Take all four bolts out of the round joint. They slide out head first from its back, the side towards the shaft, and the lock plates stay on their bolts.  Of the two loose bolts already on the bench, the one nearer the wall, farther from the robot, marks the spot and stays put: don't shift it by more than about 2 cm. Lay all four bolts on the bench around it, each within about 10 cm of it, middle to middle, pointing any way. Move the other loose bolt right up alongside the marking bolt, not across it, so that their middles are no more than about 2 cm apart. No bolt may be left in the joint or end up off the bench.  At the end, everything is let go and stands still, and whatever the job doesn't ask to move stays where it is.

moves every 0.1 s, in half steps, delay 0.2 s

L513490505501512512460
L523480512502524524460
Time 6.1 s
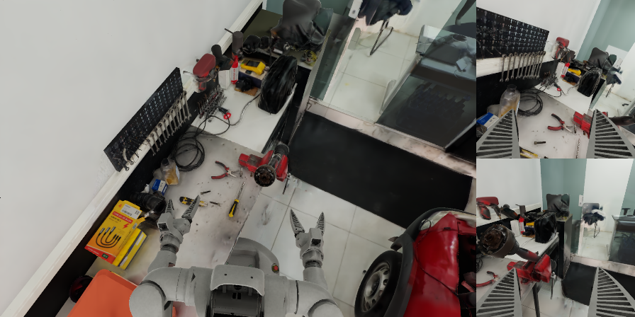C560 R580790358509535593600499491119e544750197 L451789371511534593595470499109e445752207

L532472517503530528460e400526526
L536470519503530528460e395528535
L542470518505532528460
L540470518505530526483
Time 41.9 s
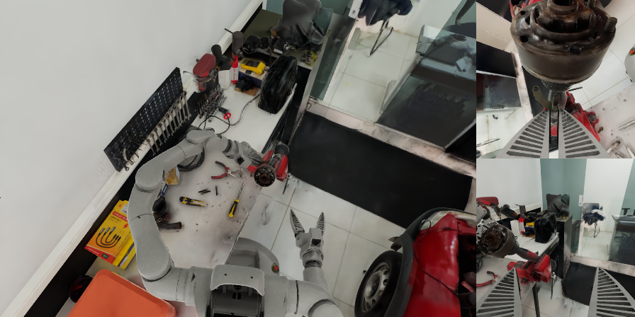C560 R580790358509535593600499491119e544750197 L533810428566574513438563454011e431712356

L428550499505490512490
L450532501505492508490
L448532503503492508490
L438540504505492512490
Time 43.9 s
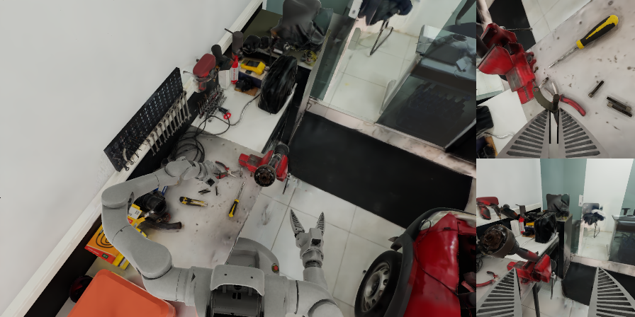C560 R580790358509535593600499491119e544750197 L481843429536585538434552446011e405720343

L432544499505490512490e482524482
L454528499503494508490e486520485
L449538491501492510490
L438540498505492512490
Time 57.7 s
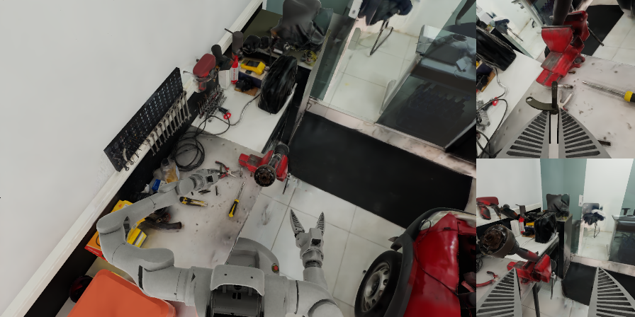C560 R580790358509535593600499491119e544750197 L480851431543572555522551417011e398740330

L449546511492494523490
L447546513492496525490
L449548511490496525490
L451544513492494523490e532518521
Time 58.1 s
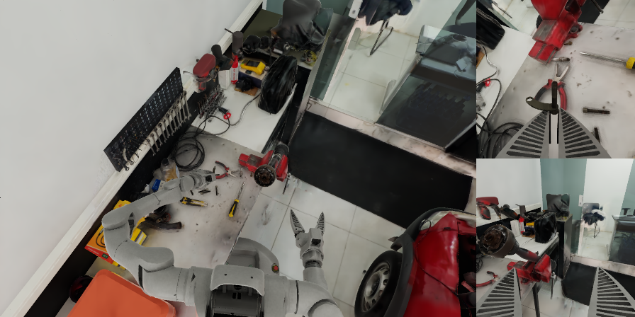C560 R580790358509535593600499491119e544750197 L470860432530580552516549415011e402741333

L451546513492494523490e536520521
L452554503490496523490
L470550501490496521490
L485538508494496517490
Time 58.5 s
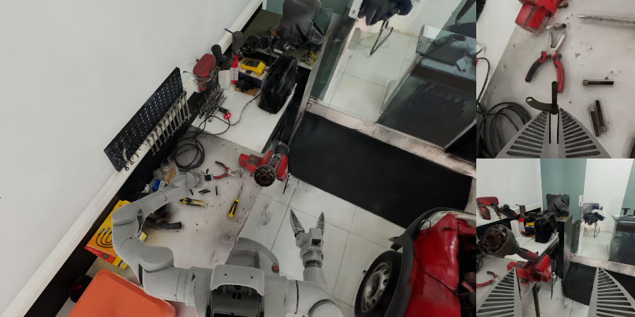C560 R580790358509535593600499491119e544750197 L459870434514587547511546412011e409744338

L494534505495498515490
L496526502497498510490
L500520502497498508490
L498520500497498508490
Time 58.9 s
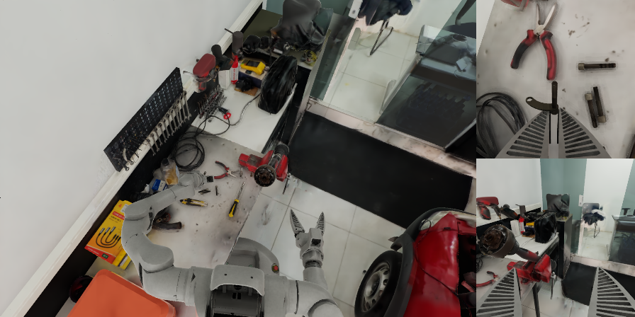C560 R580790358509535593600499491119e544750197 L457877435504590544509544410011e418747342

L500516502499500506490
L500514500498500504490
L500512500498500504490
L500512500499500506490
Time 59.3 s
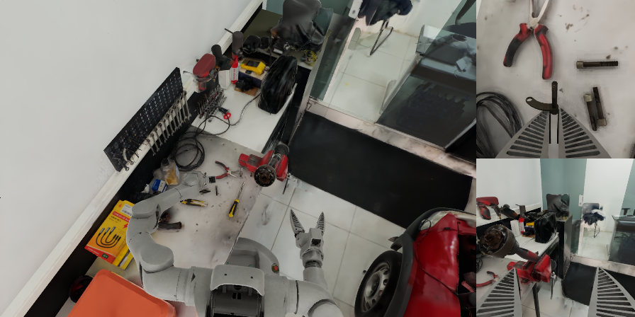C560 R580790358509535593600499491119e544750197 L456880435500590543508543410011e422748344

L500512500
L500512500498498504490
L498508500
hold
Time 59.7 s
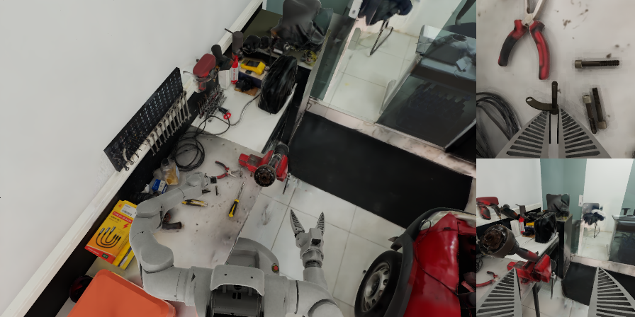C560 R580790358509535593600499491119e544750197 L457882435497591542507542410011e426749345

hold
hold
L498500498500500502514
L498500498500500500514
L502500500500500500512
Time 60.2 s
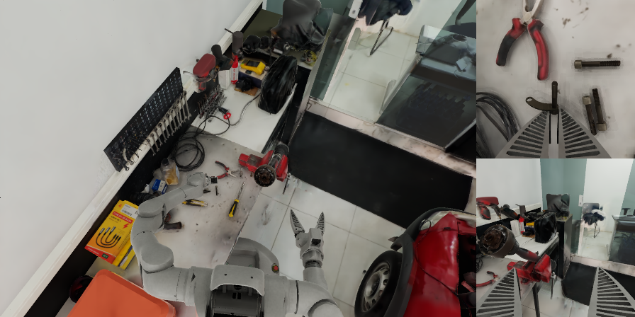C560 R580790358509535593600499491119e544750197 L456882435496591542507542410012e427749345

hold
hold
hold
hold
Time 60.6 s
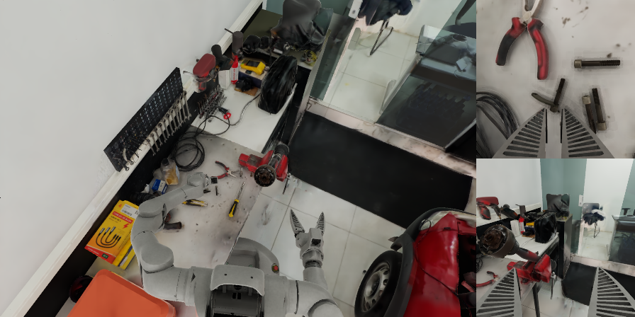C560 R580790358509535593600499491119e544750197 L457882435496591542507542410022e425748345

L499472492
L500444482
L523434486505500487500
L545438491510498477500
L555460486511496471500
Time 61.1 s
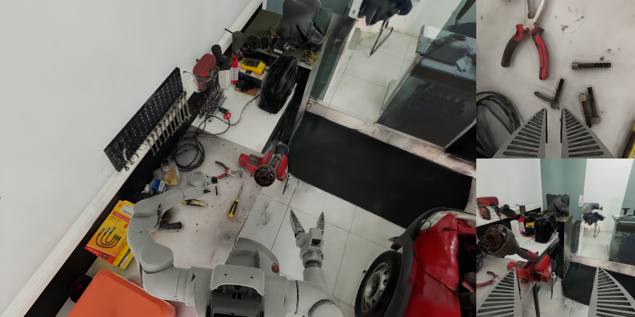C560 R580790358509535593600499491119e544750197 L461871433502589545509544411022e419747342

L559478486511496469500
L543494484506500479500
L547494483506500479500
L563480492509498471500
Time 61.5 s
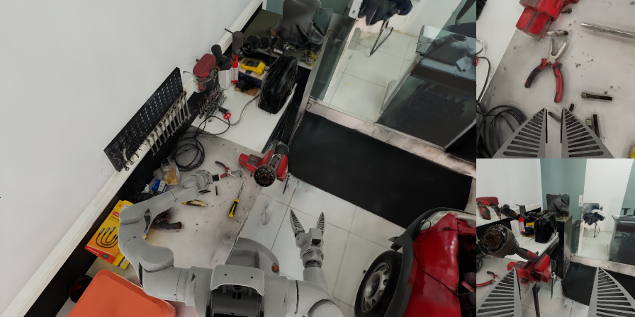C560 R580790358509535593600499491119e544750197 L470866433515585551518548414022e411747337

L549492487506500477500
L547494485506500477500e487528469
L564480494511498471500e486532463
L550496481506498479500
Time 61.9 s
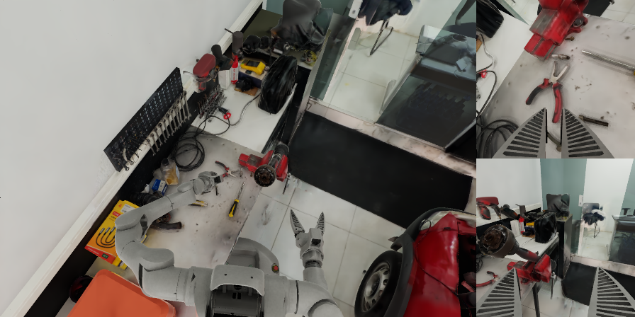C560 R580790358509535593600499491119e544750197 L481861434529577557528550418022e407750332

L550496481506498477500
L566478493511498469500
L551490489506500477500
L549492489506498477500
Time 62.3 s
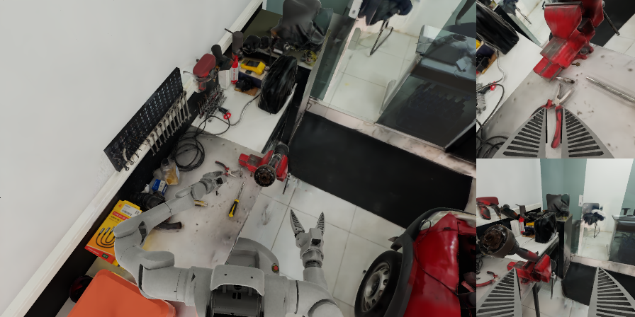C560 R580790358509535593600499491119e544750197 L493857433542565563539550423022e406756327

L562478496511498471500
L551488489508500477500
L549488491506498475500
L562478498509496469500
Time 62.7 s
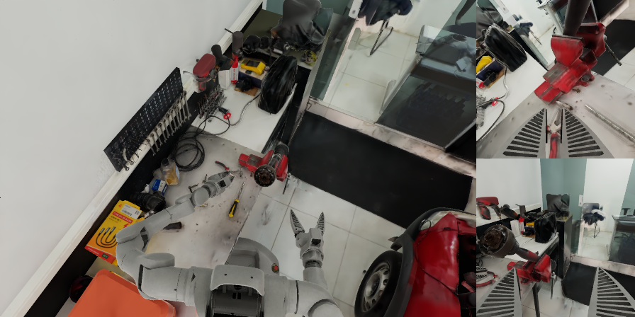C560 R580790358509535593600499491119e544750197 L503853432551553568548548427022e408761324

L550486493508498477500
L552486493508498477500
L562476498511496471500
L550484493508498477500e537538484
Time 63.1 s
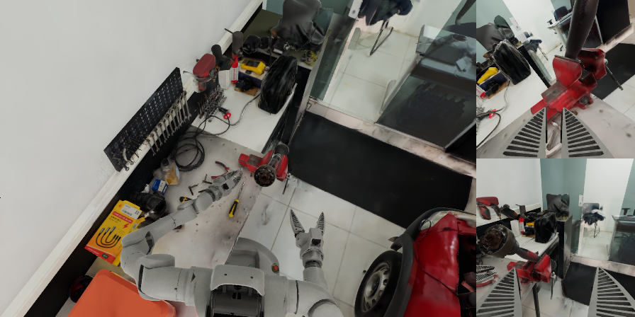C560 R580790358509535593600499491119e544750197 L514849432558538572558544431022e413767322

L549482489508498477500e540538482
L561478486511496469500
L549486487508498477500
L546480481508496477500
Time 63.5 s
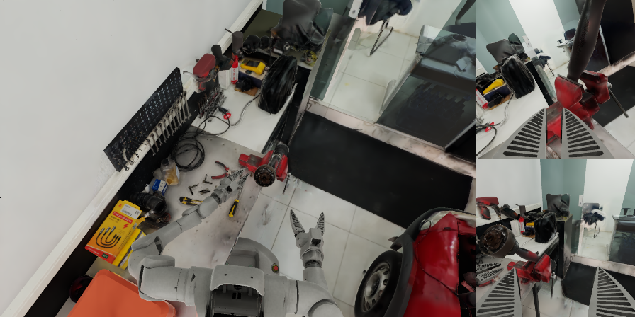C560 R580790358509535593600499491119e544750197 L524844431562522576566537435022e422774319

L552468477509492469500
L542480478506494477500
L539478470506492477500
L540466460509488469500
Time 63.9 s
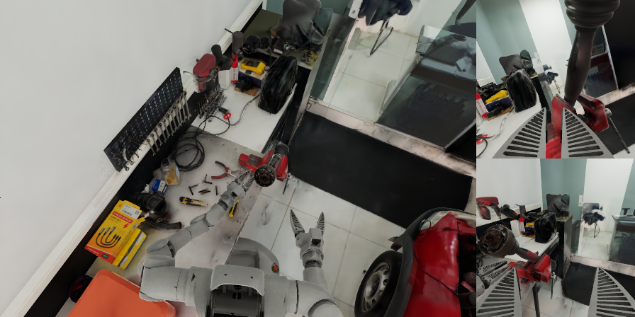C560 R580790358509535593600499491119e544750197 L532839428560507579575529441022e434780317

L546460439509484465500
L541458432507482465500
L531462427503482470500
L521466430501482474500e539524446
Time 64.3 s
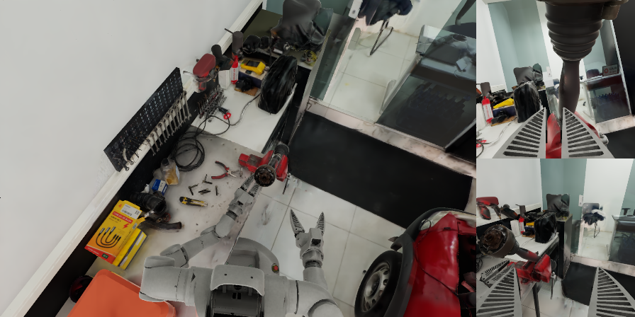C560 R580790358509535593600499491119e544750197 L539831418550489586586515452023e446784312

L514474440500486480500
L512478439498486480500
L508470437500482478500
L510470443500486478500
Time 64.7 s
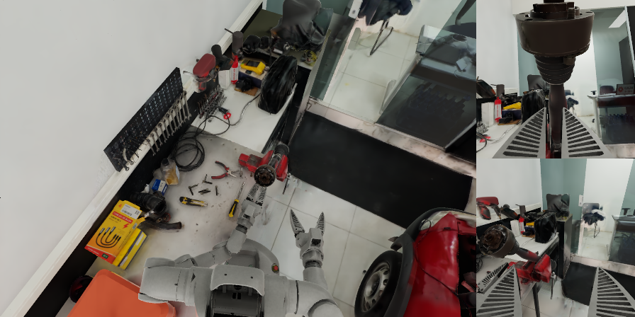C560 R580790358509535593600499491119e544750197 L541825407539483590592504461023e454787305

L510468443500484476500
L508456439499480474500
L511454469498486478500e529506449
L502458502495490486500e503512447
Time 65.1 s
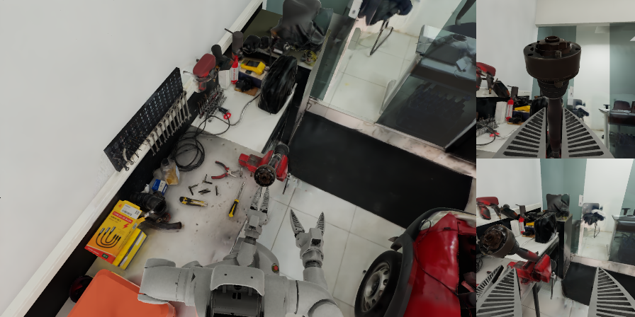C560 R580790358509535593600499491119e544750197 L542817396524477594596489473023e461789298

L501470512495494492500
L500478520
L496490517
L497498506e499502486
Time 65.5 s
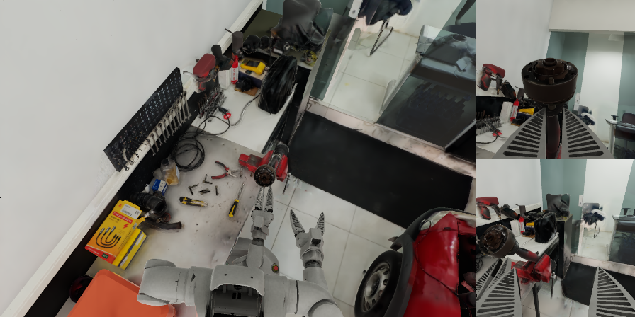C560 R580790358509535593600499491119e544750197 L543809398519476595596483477023e463790292

L496506502e501502486
L502504496
hold
hold
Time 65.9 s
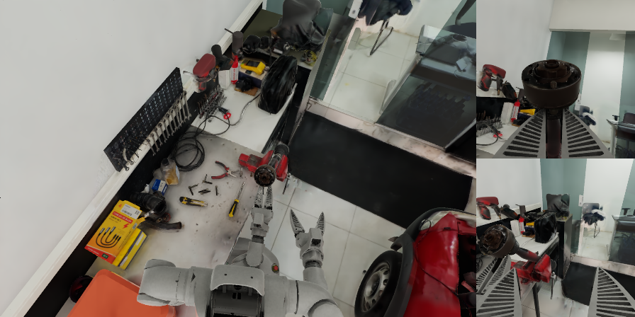C560 R580790358509535593600499491119e544750197 L543810399518477596596483478023e463790291

hold
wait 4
L500498500
L498496500
hold
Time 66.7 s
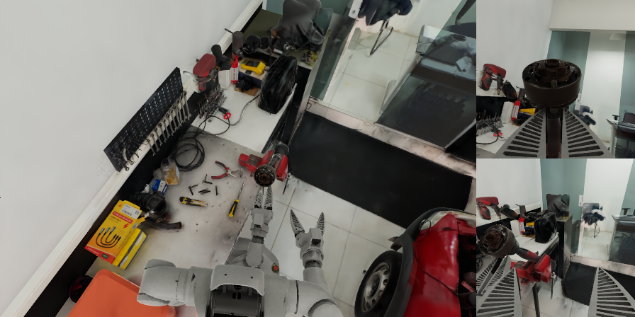C560 R580790358509535593600499491119e544750197 L542809399518477596596483478023e463790290

L498504500
L500504500
L500504502
L500504502
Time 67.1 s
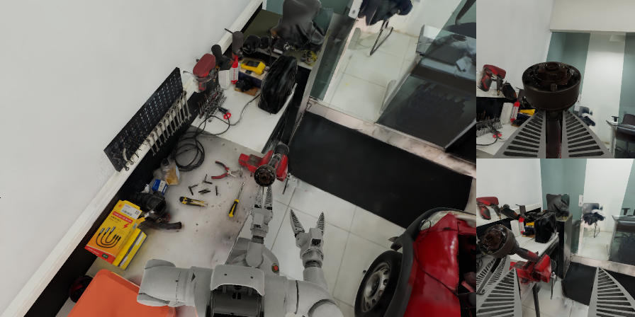C560 R580790358509535593600499491119e544750197 L542809398518477596596482478023e462790290

L500504502
hold
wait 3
L500502500500500500483
L500502500500500500483
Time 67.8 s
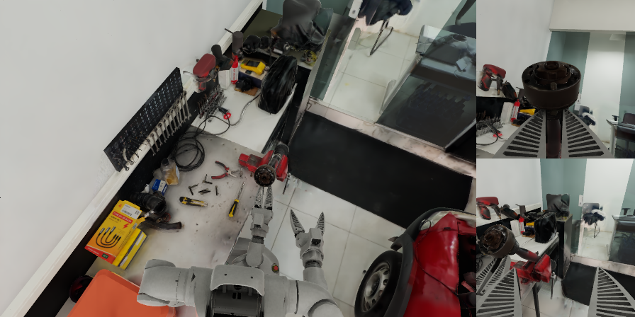C560 R580790358509535593600499491119e544750197 L542809399518477596596483478017e462790290

L500500500500500498494
L500498500500500498495
L500498500500500500495
hold
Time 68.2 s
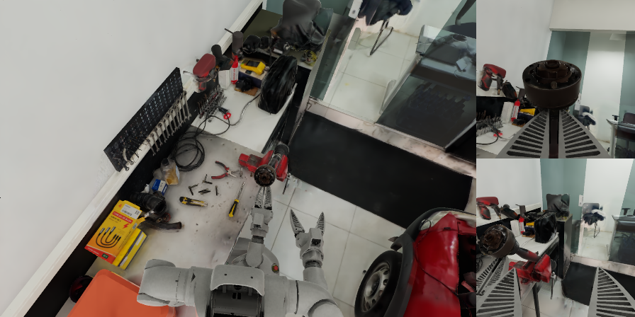C560 R580790358509535593600499491119e544750197 L542809399518477596596483478011e462790290

hold
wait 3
L503508506502504504490
L505518512503510508490
L508526519506518516490
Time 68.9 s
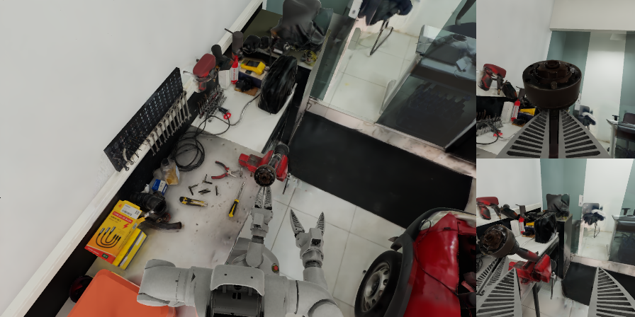C560 R580790358509535593600499491119e544750197 L543810399520477595596484476011e461790292

L506528521510524521490
L506526523512526523490
L506526523513528525490
L504524524511528527490
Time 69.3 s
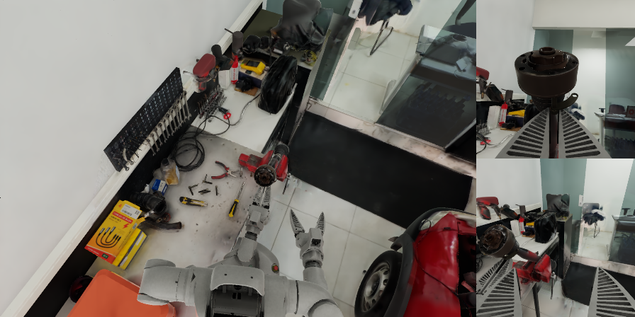C560 R580790358509535593600499491119e544750197 L545815403536475590592497462011e455789297

L502520522513528527490
L502522522511528525490
L498522524511528525490
L495540531496520519490
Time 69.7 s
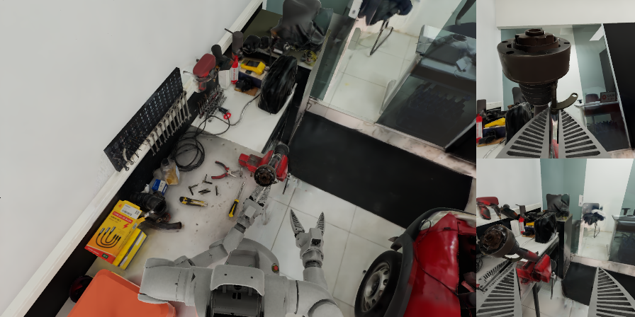C560 R580790358509535593600499491119e544750197 L547820407561478576579518442011e447787307

L490556541483512512490
L497548526485506508490
L493548529480502504490
L493564531472500501490
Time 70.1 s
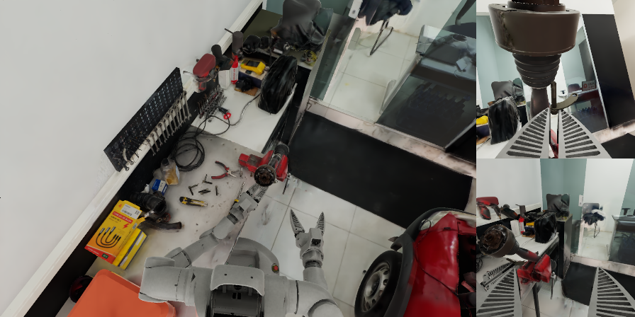C560 R580790358509535593600499491119e544750197 L546828412569488572572519434011e443785312

L495554527476500502490
L497556526474500503490e498502496
L493562531470500501490
L498556518474500501490
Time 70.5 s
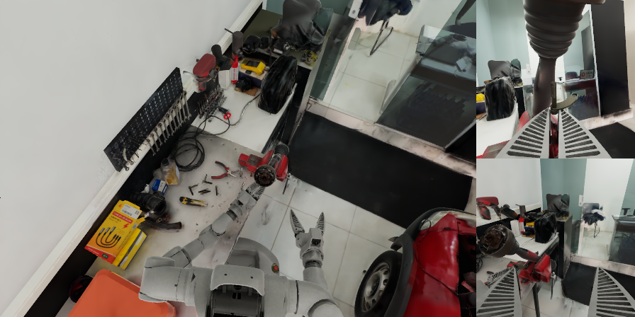C560 R580790358509535593600499491119e544750197 L544839419569502573572508431011e443784312

L494554519474498501490
L484560526466496499490
L489540515478498500490
L483534510478496502490
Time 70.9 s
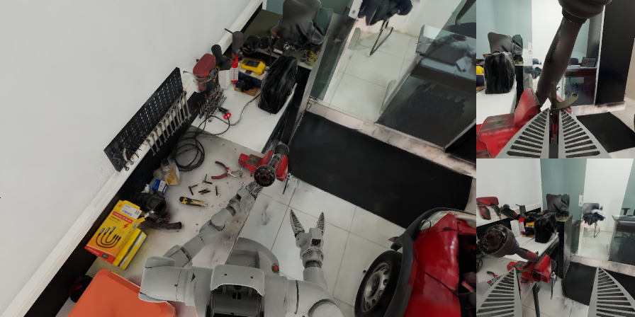C560 R580790358509535593600499491119e544750197 L543851423568518571573492432011e441784312

L473546511468492501490
L460552502462490502490
L457548494462490502490
L452540487462488502490
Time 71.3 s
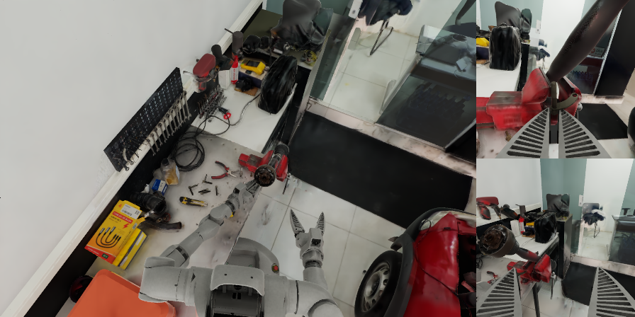C560 R580790358509535593600499491119e544750197 L538858425564532570576479439011e437784311

L448536481462486502490
L443530474464486504490
L441526470464486504490
L440520466464484504490e481506470
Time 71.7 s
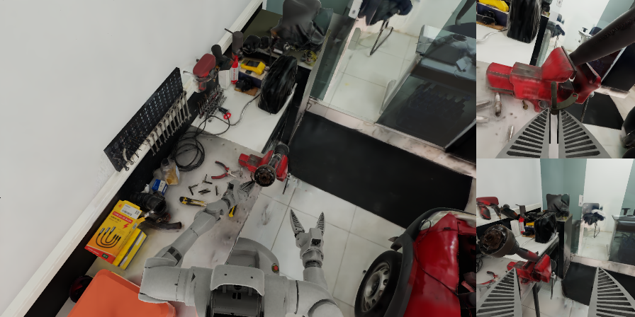C560 R580790358509535593600499491119e544750197 L527864423557550565582465455011e430784308

L440518462464484504490e489508469
L449518455464484502490
L445516457464484502490
L444512459466484501490
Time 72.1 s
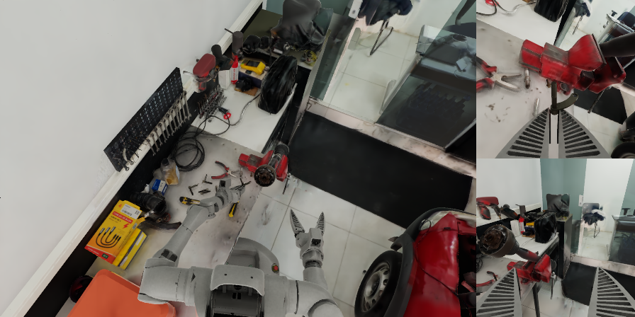C560 R580790358509535593600499491119e544750197 L512867417547568556588457479011e426784303

L446512461466484501490
L448512461464484502490
L448510465466484501490
L448510465466484501490
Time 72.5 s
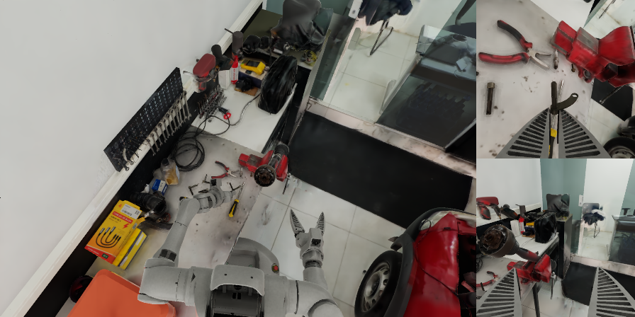C560 R580790358509535593600499491119e544750197 L500869411540580545590455500011e427785302

L448510465464484502490
L450510467466484501490
L455510470468484499490e504486536
L478508480480492500490e485484528
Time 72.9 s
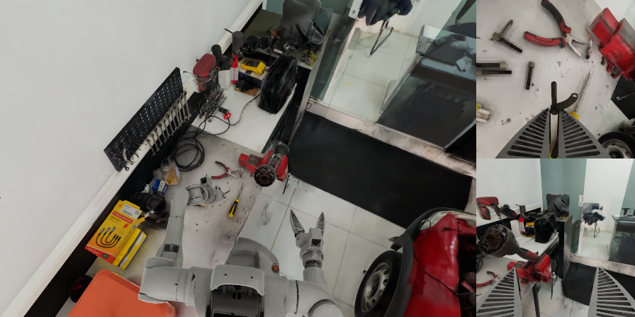C560 R580790358509535593600499491119e544750197 L487871404533590528589460522011e431785306

L471520491486494503490
L473530489486492501490
L475530488486492499490
L483522494490494499490e472478525
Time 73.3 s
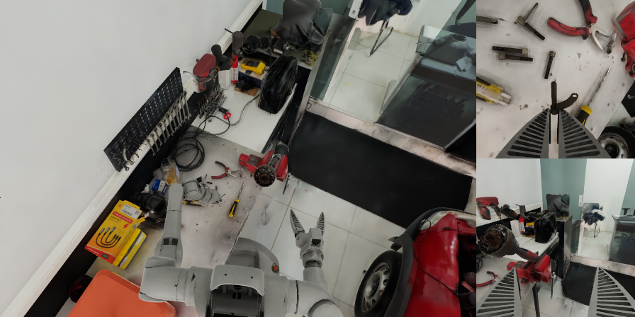C560 R580790358509535593600499491119e544750197 L482875400533593517587463533011e429782311

L488518497492498501490e468478523
L476522500494496503490
L488516501
L492516497
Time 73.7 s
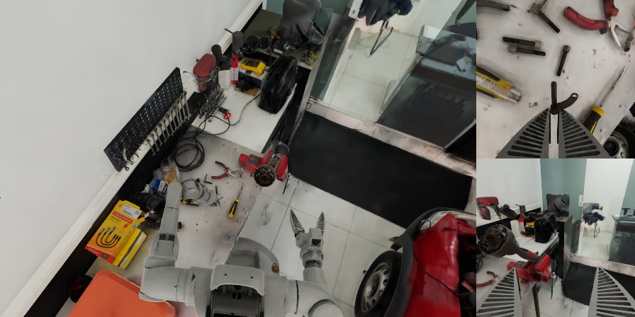C560 R580790358509535593600499491119e544750197 L480879399533593513586464537011e426779315

L492516497496498502490e483486514
L491516495e482482518
L482514504
L486514501498498500490
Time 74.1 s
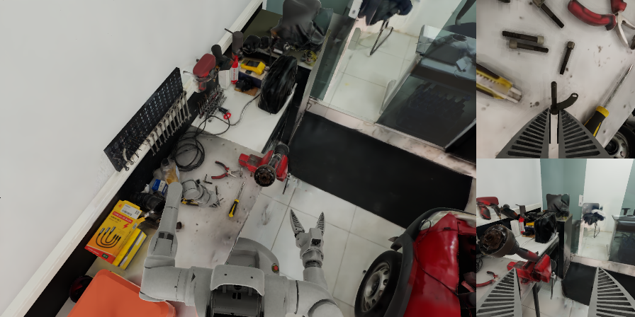C560 R580790358509535593600499491119e544750197 L481881398533594512586465537011e425778316

L492510499
L492504499
L496502498
L496504498
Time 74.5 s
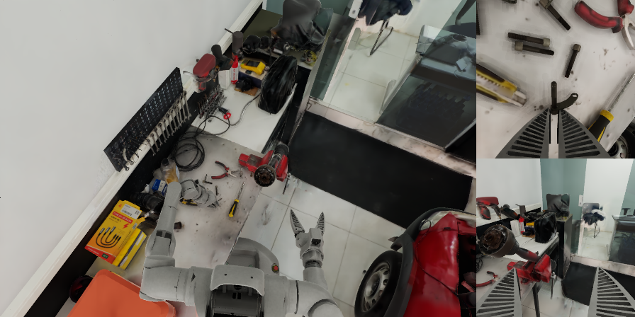C560 R580790358509535593600499491119e544750197 L480882398533594512585465538011e424776318

L496504498
L496502498
L496502498
hold
L498502500498500500514
L500502500498500500514
L500498500500500500512
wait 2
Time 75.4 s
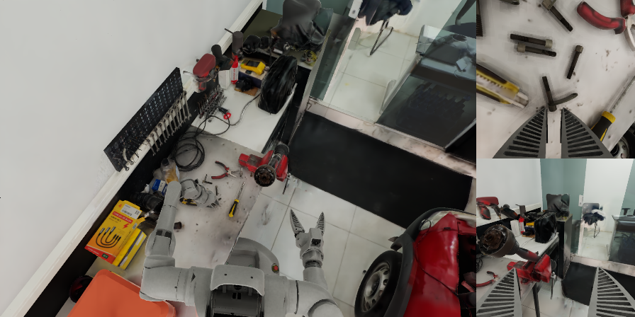C560 R580790358509535593600499491119e544750197 L479883398532594511586466539022e424776318

hold
hold
L496472498
L489444495
L497424486
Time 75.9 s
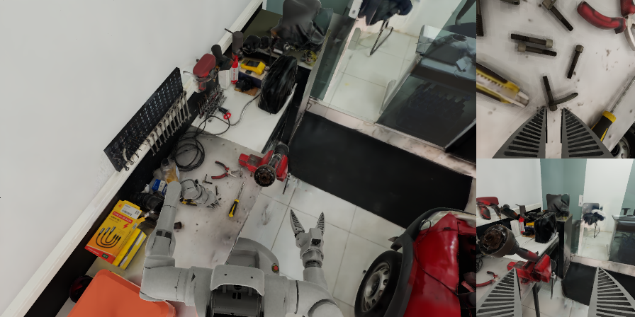C560 R580790358509535593600499491119e544750197 L478881398532594511586466539022e420773319

L463420490501496506500
L457402492503494508500e392374527
L473390493505496508500e414374523
L479428508507496505500
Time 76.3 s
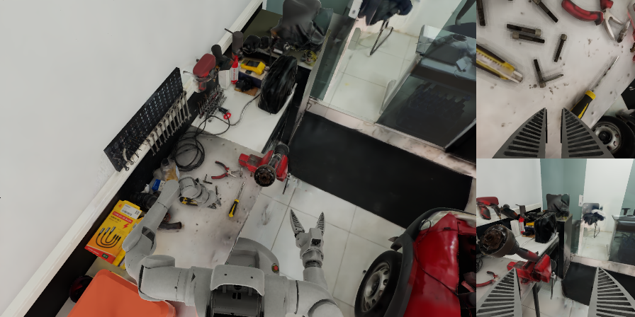C560 R580790358509535593600499491119e544750197 L482865390535593508585465538022e406761321

L482466522506498503500
L495494507
hold
hold
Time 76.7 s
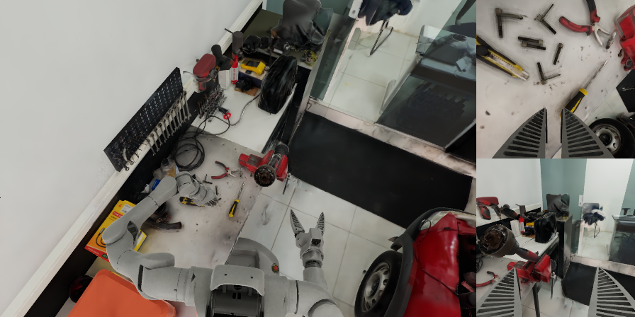C560 R580790358509535593600499491119e544750197 L479856392532594511586466538022e398749323

hold
hold
hold
hold
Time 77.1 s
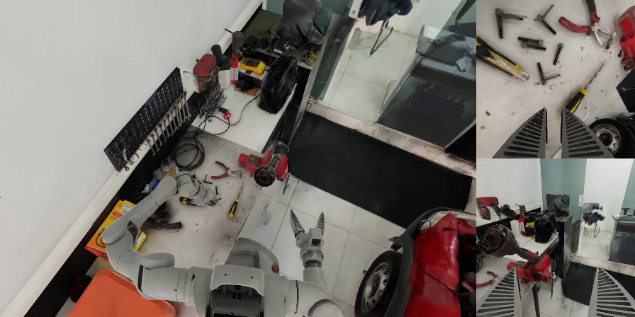C560 R580790358509535593600499491119e544750197 L479856392532594511586466538022e398749323

hold
hold
hold
hold
